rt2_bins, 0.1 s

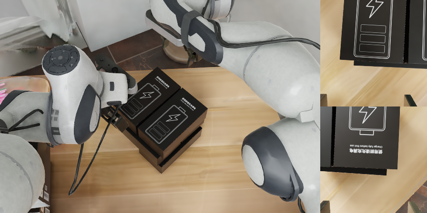R 663 -43 235, -12 12 -99, 69 72 0, 88. L 474 143 233, 15 -14 -98, -68 -73 0, 88. Camera 6 18 1166, 47 -1 -88, -2 -100 0

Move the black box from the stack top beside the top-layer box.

0 128 128 128 128 128 128 0 128 128 128 128 128 128 0
